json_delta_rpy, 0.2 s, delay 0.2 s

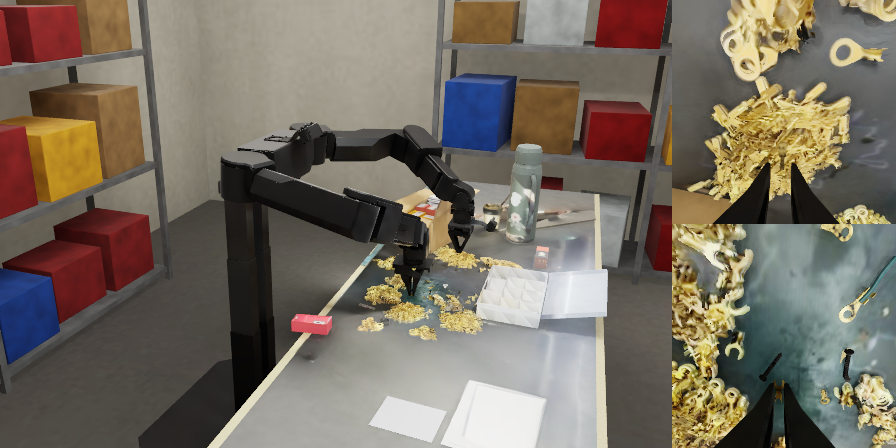R 525 -38 12, 0 1 -100, 100 8 0, 7. L 596 252 39, -1 0 -100, 0 -100 0, 15. Base. Camera 922 -1602 792, -35 87 -34, 93 37 0

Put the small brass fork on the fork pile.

{"right": {"position": {"x": 3.0, "y": -3.3, "z": 11.8}, "rotation": {"roll": -0.9, "pitch": 0.2, "yaw": -1.1}, "grip": 0.05}, "left": {"position": {"x": 1.9, "y": 1.5, "z": 22.9}, "rotation": {"roll": 0.1, "pitch": 0.1, "yaw": 0.4}, "grip": 0.30}, "base": {"forward": 0.0, "left": 0.0, "turn_left": 0.1}}
